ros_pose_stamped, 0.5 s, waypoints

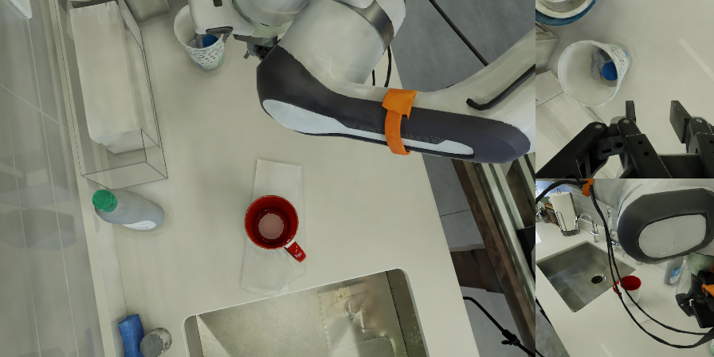R 502 -496 189, 17 -22 -96, -62 73 -28, 34. Camera 554 -162 889, -5 -17 -99, -96 28 0
pose: {position: {x: 0.5025, y: -0.4965, z: 0.1894}, orientation: {x: -0.340, y: 0.930, z: -0.133, w: 0.042}}
gripper: {position: 0.0340}

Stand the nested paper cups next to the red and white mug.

pose: {position: {x: 0.5147, y: -0.5320, z: 0.1734}, orientation: {x: -0.349, y: 0.927, z: -0.130, w: 0.049}}
gripper: {position: 0.0342}
